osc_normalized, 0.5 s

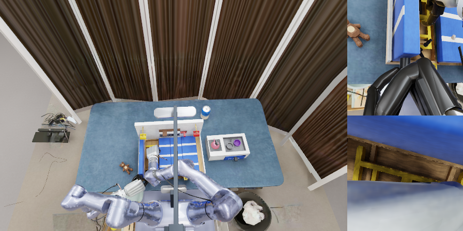R 356 130 68, -13 14 -98, 95 29 -8, 18, tips -17 96 118, -32 112 143, -31 77 88, -46 80 76, -61 81 63. L 203 196 139, 51 -22 -83, 3 -96 27, 17, tips 17 95 111, 41 113 137, 32 81 73, 48 82 65, 64 82 55. Camera -92 9 1389, 51 -2 -86, -3 -100 0

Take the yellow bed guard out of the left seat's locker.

[-0.004, 0.002, 0.183, -0.001, 0.000, -0.001, 1.00, 0.000, 0.000, 0.000, 0.000, 0.000, 0.000, 0.000, 0.000, 0.000, 0.000, 0.000, 0.000, 0.000, 0.000, 0.000, 0.000, 0.000, 0.000, 0.000, 0.000, 0.000, 1.00, 0.000, 0.000, 0.000, 0.000, 0.000, 0.000, 0.000, 0.000, 0.000, 0.000, 0.000, 0.000, 0.000, 0.000, 0.000]
